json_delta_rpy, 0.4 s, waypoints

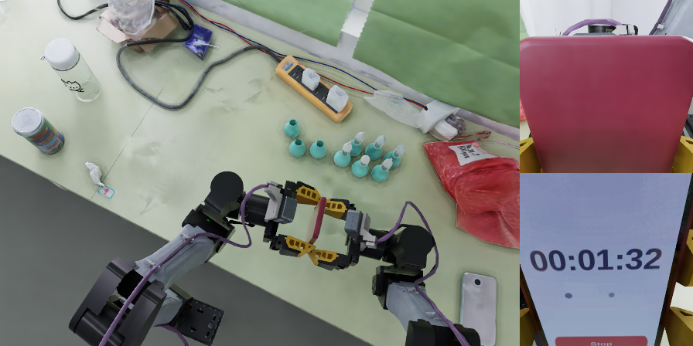R 246 1 180, -12 99 0, 99 12 -2, 78. L 246 10 218, 11 -99 -1, -99 -11 2, 78. Camera 36 39 1049, 31 12 -94, 36 -93 0

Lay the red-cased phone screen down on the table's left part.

{"right": {"grip": 1.00}, "left": {"grip": 0.40}}
